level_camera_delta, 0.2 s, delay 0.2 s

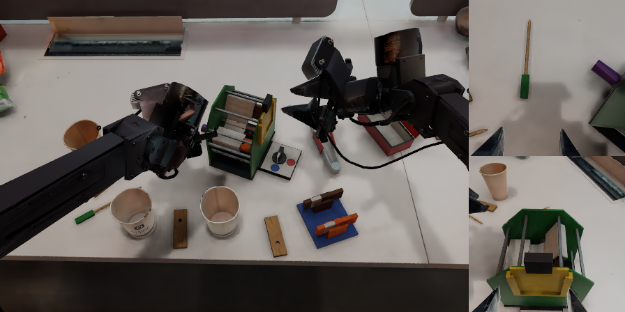R 84 514 470, -83 44 35, 39 1 92, 45. L -144 584 436, -18 76 63, 97 1 26, 37. Camera 711, -3 82 57, 100 4 0

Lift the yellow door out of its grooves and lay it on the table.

R500500500500500500501 L479529522506500499501
